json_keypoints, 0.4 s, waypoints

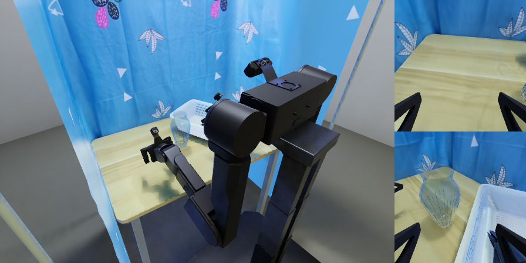R 415 -81 184, 76 57 -31, 60 -80 1, 99. L 439 221 121, 92 -3 -38, -2 -100 2, 99. Camera -283 568 739, 63 -53 -56, -65 -76 0
{"right": {"points": [323.4, -148.7, 221.0, 379.3, -33.0, 183.0, 450.8, -128.5, 184.6]}, "left": {"points": [327.8, 224.1, 166.6, 437.5, 161.3, 122.1, 440.0, 280.6, 119.7]}}

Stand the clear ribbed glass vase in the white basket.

{"right": {"points": [292.6, -111.3, 220.4, 354.4, 5.0, 195.8, 423.0, -93.0, 195.2]}}
